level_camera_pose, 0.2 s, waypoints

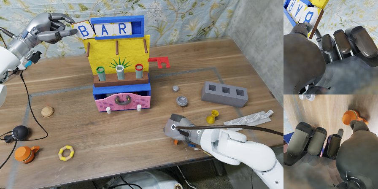R 145 720 312, 29 86 41, 75 6 -65, 23, tips -52 -143 234, -50 -175 234, -22 -139 139, -2 -145 133, 13 -153 127. L -226 384 550, 94 31 13, -14 0 99, 6, tips -47 162 213, -48 178 214, -21 150 135, -3 156 125, 14 163 110. Camera 793, 0 82 58, 100 0 0
R536680328529586541575506435023t500500500i500500500m500500500r500500500l500500500 L444596387594531513486500599006t500500500i500500500m500500500r500500500l500500500

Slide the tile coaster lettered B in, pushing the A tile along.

R536680328529586541576506435026 L444596388592538513486500599000
